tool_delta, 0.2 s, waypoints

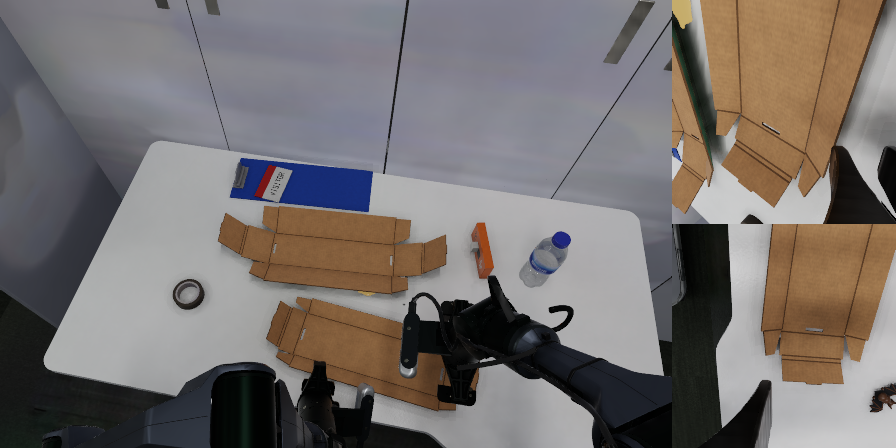R 183 781 224, 1 99 11, 12 -11 99, 100. L -39 907 207, -8 79 61, -12 60 -79, 22. Camera 958, 0 85 52, 100 0 0

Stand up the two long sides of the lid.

R500500500500500500500 L491497499507503499501
